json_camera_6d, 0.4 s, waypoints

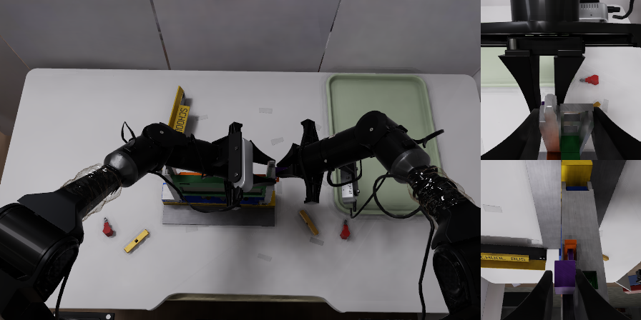R 87 22 819, -62 28 74, -2 93 -37, 14. L 52 22 779, 87 20 45, -2 93 -37, 36. Camera 929, 1 -37 -93
{"right": {"position": [0.087, 0.022, 0.819], "rotation": [0.787, 0.242, 0.568, -0.021, 0.930, -0.367], "gripper": 0.014}, "left": {"position": [0.052, 0.022, 0.779], "rotation": [0.496, -0.315, -0.809, -0.019, 0.928, -0.373], "gripper": 0.036}}

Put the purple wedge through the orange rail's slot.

{"right": {"position": [0.088, 0.024, 0.824], "rotation": [0.789, 0.242, 0.565, -0.024, 0.931, -0.365], "gripper": 0.000}, "left": {"position": [0.052, 0.023, 0.780], "rotation": [0.496, -0.315, -0.809, -0.020, 0.928, -0.373], "gripper": 0.000}}
